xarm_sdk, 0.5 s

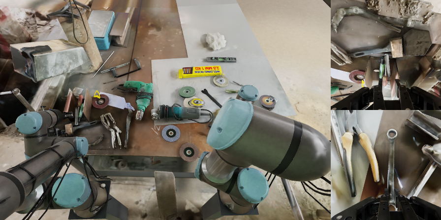R 331 -361 31, -1 0 -100, -95 -30 0, 15. L 377 484 137, 61 8 -79, -12 99 0, 30. Camera -160 -17 969, 55 0 -83, -2 -100 -1
right.set_servo_cartesian([331.4, -360.7, 31.1, 179.7, 0.2, -72.3])
right.set_gripper_position(149)
left.set_servo_cartesian([376.9, 483.6, 136.7, 179.8, 38.0, -173.4])
left.set_gripper_position(293)

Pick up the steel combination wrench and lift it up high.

right.set_servo_cartesian([331.1, -360.8, 50.8, 179.9, 0.1, -72.4])
right.set_gripper_position(2)
left.set_servo_cartesian([377.0, 483.3, 136.5, 179.8, 38.0, -173.4])
left.set_gripper_position(288)
